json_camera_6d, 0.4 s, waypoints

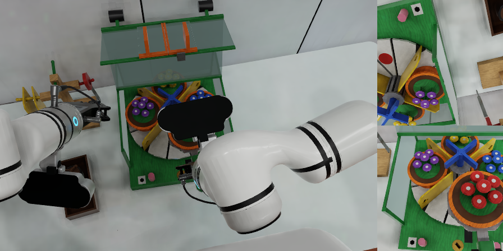R 19 75 670, -10 4 99, 97 -21 11, 18. L -174 -36 668, 7 -22 97, -99 -10 4, 0. Camera 782, 0 -43 -90
{"right": {"position": [0.019, 0.075, 0.670], "rotation": [-0.216, -0.976, 0.021, 0.971, -0.213, 0.110], "gripper": 0.018}, "left": {"position": [-0.174, -0.036, 0.668], "rotation": [-0.087, 0.970, 0.225, -0.994, -0.099, 0.045], "gripper": 0.000}}

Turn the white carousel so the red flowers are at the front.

{"right": {"position": [-0.010, 0.105, 0.706], "rotation": [-0.144, -0.989, 0.036, 0.987, -0.141, 0.076], "gripper": 0.000}, "left": {"position": [-0.174, -0.037, 0.668], "rotation": [-0.086, 0.970, 0.226, -0.994, -0.099, 0.044], "gripper": 0.000}}
